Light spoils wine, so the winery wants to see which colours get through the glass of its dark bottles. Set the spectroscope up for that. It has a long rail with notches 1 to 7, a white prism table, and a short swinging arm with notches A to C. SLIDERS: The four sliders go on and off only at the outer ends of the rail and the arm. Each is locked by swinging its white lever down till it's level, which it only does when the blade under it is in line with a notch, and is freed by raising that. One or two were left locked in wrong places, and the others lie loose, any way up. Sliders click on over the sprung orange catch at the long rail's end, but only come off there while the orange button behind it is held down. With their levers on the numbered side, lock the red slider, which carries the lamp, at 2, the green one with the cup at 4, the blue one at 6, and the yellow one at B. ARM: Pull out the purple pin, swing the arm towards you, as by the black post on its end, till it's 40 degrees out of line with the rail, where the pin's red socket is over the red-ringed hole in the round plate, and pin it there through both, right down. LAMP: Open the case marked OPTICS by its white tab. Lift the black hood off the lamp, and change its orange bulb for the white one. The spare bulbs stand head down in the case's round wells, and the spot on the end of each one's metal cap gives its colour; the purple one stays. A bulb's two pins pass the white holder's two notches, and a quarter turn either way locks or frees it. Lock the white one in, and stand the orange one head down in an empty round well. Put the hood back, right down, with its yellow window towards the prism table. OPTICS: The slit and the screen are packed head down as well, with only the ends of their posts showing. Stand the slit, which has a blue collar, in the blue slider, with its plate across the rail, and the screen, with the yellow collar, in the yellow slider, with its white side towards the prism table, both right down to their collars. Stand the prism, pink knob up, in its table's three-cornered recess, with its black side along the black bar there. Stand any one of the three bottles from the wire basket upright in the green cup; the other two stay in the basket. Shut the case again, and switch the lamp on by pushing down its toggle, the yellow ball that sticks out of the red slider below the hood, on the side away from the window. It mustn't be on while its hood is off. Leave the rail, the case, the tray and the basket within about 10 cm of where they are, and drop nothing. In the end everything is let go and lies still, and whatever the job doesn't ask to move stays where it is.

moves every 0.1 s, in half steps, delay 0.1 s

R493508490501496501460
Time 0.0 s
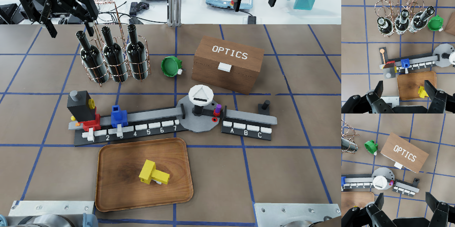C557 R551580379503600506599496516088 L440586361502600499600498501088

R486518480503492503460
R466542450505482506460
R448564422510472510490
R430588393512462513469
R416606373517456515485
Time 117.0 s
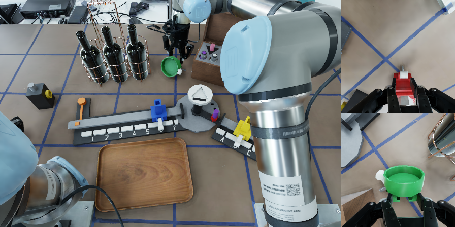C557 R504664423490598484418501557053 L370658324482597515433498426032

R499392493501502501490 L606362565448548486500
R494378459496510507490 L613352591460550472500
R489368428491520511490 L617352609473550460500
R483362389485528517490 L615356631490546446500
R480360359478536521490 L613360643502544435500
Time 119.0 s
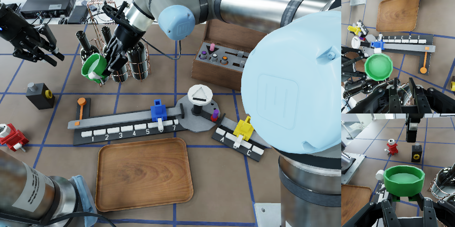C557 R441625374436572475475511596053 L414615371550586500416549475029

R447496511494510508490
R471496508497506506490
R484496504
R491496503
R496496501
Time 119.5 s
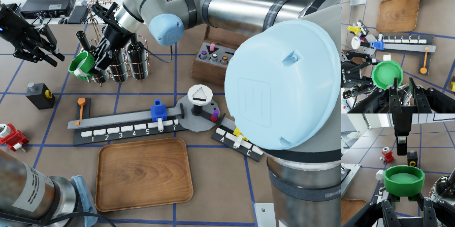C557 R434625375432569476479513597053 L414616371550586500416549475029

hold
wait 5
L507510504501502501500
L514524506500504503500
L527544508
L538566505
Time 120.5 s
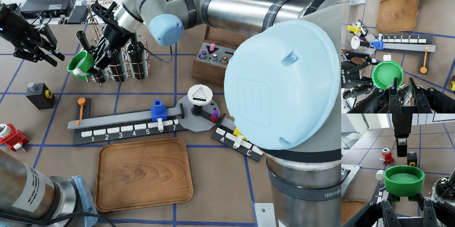C557 R434625375432569476479513597053 L414617372550587500416548476029

L537564504
L534558501
L524542499
L516528499
L510516499500502500472
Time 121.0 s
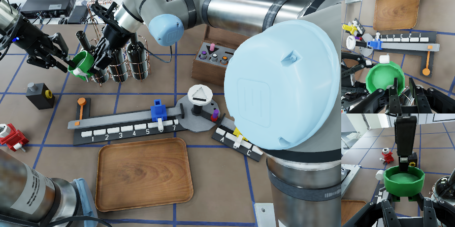C557 R434625375432569476479513597053 L419624373549587499415547476029

L506510500500502500472
L504506499500502500472
hold
L500500500500500500484
L499498499500500500495
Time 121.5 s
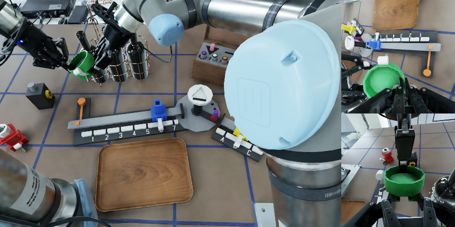C557 R434625375432569476479513597053 L419626373549587499415547477006

L499498499500500500495
R500500500500500500520 L499498499500500500495
R500500500500500500520
R507492502500500500520
R513486505500500500520
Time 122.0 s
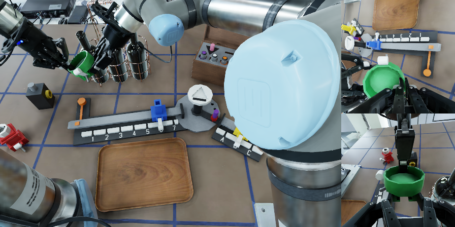C557 R434625375432569476479513597053 L419626372549587499415547477006

R536462512500500500519 L494488500
R557444520 L487476501
R563438523 L472470496501500504495
R562438522 L458466493501500507495
R545456515 L440484480501502516495
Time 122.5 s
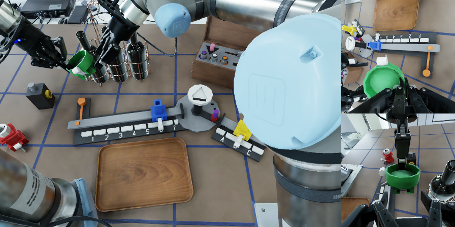C557 R440618377432569476479513597073 L418624372549587498415547477005

R529472511 L426502465502504523495
R517484506 L415520457503504530495
R508494503 L410532448505506534495
R503498503 L405540444503506535495
R501500501 L404542442505506537495
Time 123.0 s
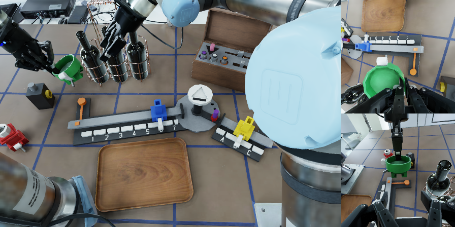C557 R444614379432569476479513597073 L406625366537593498409535479005

L401544442503506538495
L401544442503506538495
L401544442503504538495
L401544442505504537495
L403544441505504537495
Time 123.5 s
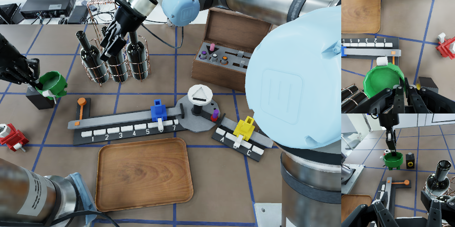C557 R444614379432569476479513597073 L392632357518598499403517482005

L404544442505506537495
L427560446503504530495
L449574449504504524495
L477588455501502516495
L498598460501502510495
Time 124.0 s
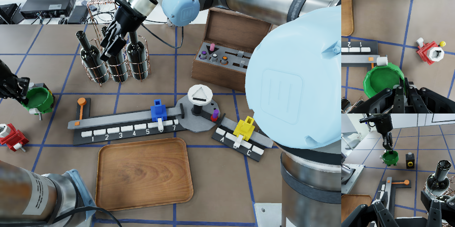C557 R444614379432569476479513597073 L380641348502600500401502485005

L512604464
L519610465
L521598469
L518584475
L515558483
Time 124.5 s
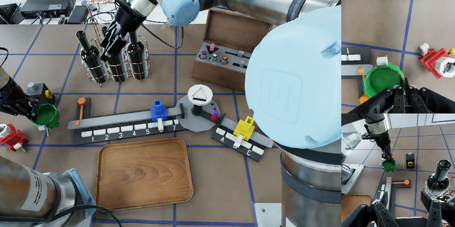C557 R444614379432569476479513597073 L382656343500600500401500485005

L509536489
L504520496
L501510499
L500504500
hold
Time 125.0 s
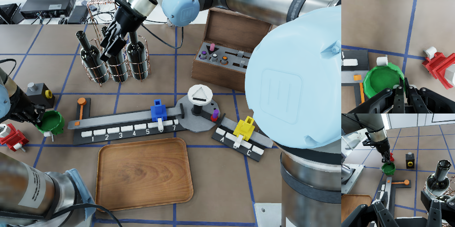C557 R444614379432569476479513597073 L384661342500600501401500485005

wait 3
L506502503501502499495
L511502506502504496495
L517504506503506494495
L521504508503506494495
L525504506502506496495
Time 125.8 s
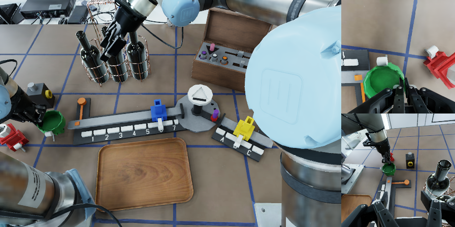C557 R444615379432569476479513597073 L385661342501600501401501487005

L528502506
L531502507
L532500505
L535500505
L538500505501500499495
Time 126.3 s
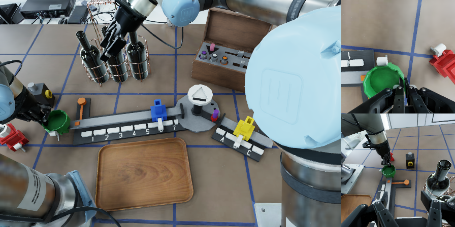C557 R444615379432569476479513597073 L389662343502600502401502489005

L539500507
L542500507502498496495
L542500507
L542500507
L542498507
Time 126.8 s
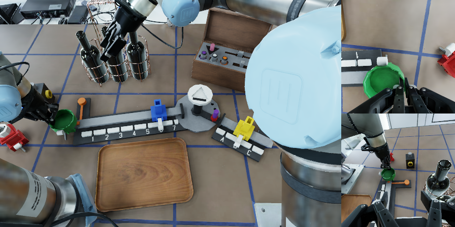C557 R444615379432569476479513597073 L394662344503600502401503489005

L544498506
L542498507
L541498505
L530498505
L520500503
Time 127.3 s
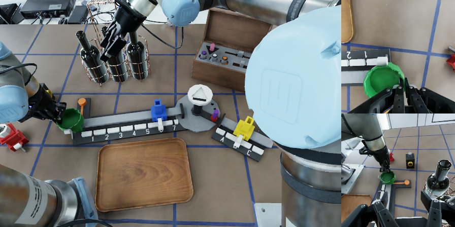C557 R444615379432569476479513597073 L401662345504600502401504488006

L513500502
L507500502
hold
hold
hold
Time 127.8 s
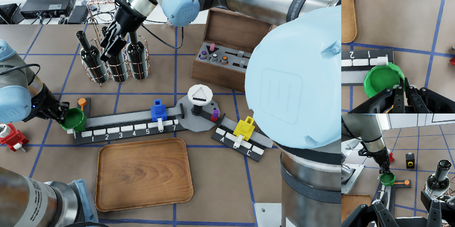C557 R444615379432569476479513597073 L402662345504600502401504488005

hold
R514500503500502494500 L500498500500500500514
R530502505500506492500 L500498500500500500507
R570504511499516482500 L506498500500498503507
R610506514498526472500 L511496500500494508507
R651512520497536462500 L528496504500494508500
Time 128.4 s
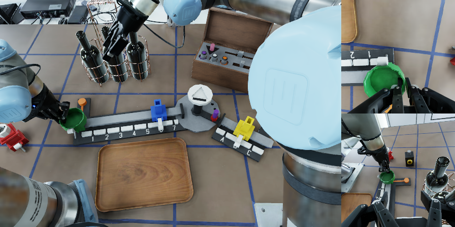C557 R449615380435573478483514598073 L403662345503600502401504488015

R682514524497544456500 L542496507500494508500
R703516526496550452500 L558498509500496506500
R713516527496552449500 L570498511
R720516529496554446500 L592498515
R721516528495554445500 L610498517
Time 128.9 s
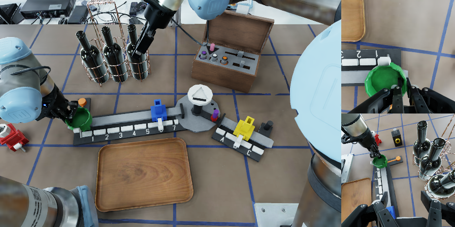C557 R477617383450586491511517598073 L410662346500600502401500486012

R724516528495554445500 L628498522
R726514526495554445500 L639498522
R726514526496554446500 L648498523
R724514525497554445500 L652498524
R714514523497552448500 L651498523
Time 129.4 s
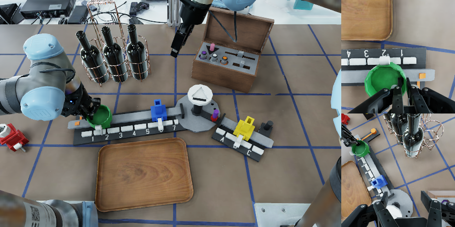C557 R510619388476597499542512590073 L430662349499600502401500486013

R703512523496550449500 L647498521
R665510518497540459500 L623500519
R631508514497532467500 L599500514
R585504508499520479500 L575500512
R551502504499512487500 L558498509
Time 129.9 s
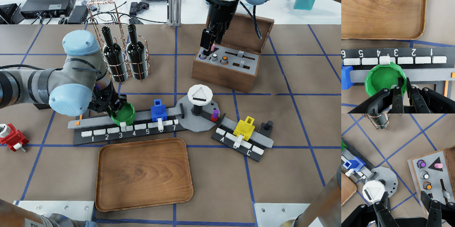C557 R536621391498600500562501579073 L449662352499600502401500486013

R527502502499506493500 L538498505
R514500500 L523498503
R508500500 L513498502
R504500502 L507500502
hold
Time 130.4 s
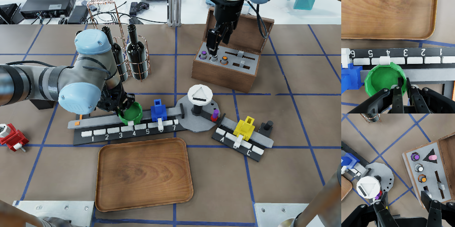C557 R539621391501600500564500577073 L454662353499600502401500486013

hold
hold
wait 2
L500488500500500500516
L499476499500500500516
L500454497500500500516
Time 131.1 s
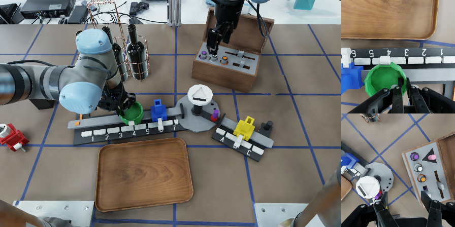C557 R540621391501600500564500577073 L454661353499600502401500486013

L500432497500500500516
L519436479499500499478
L536444463499498499472
L557468444499498499472
L571490427496498498472
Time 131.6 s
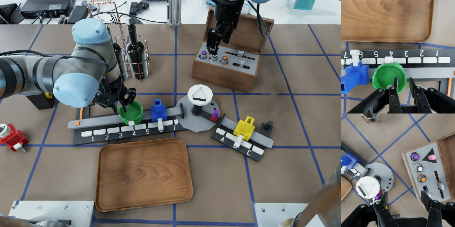C557 R540621391501600500564500577073 L457653350500600501401500485017

L561510437497500500484
L547526448
L529524467
L516518482
L509518483
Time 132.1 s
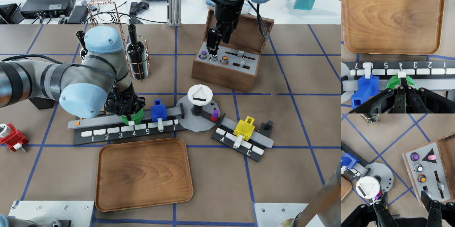C557 R540621391501600500564500577073 L464655343500600500401500485001

L505518479
L504518475
L504520469
L502524468
L502528468
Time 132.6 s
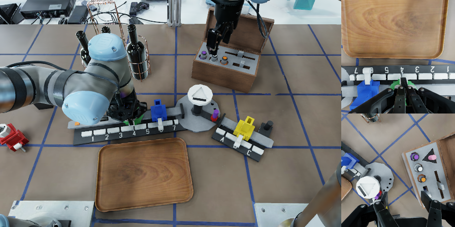C557 R539621391501600500564500577073 L465657340500600500401500485001

L504534472
L502540476
L500538483
L499536487
L499526493
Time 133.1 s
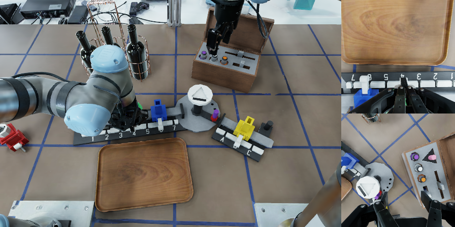C557 R539621391501600500564500577073 L466662336500600500401500485001

L500516494
L499510496
L499506496
L497504497
L497502497
